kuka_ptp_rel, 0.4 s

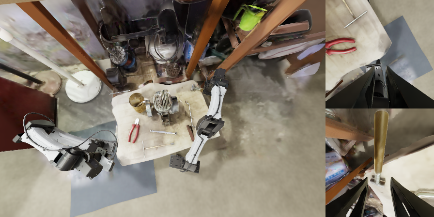R joints -7 148 144 -70 -4 85, 557 -371 82, 29 3 -95, -96 4 -29, 48. L joints -108 44 44 -75 -2 -8, -38 175 137, -5 -27 -96, -98 17 0, 25. Camera 136 -127 877, 25 5 -97, 20 -98 0

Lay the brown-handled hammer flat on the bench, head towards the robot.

R: PTP_REL {A1 0.22, A2 0.67, A3 0.40, A4 0.77, A5 0.32, A6 2.59}
R: GRIP(48.3)
L: GRIP(25.2)
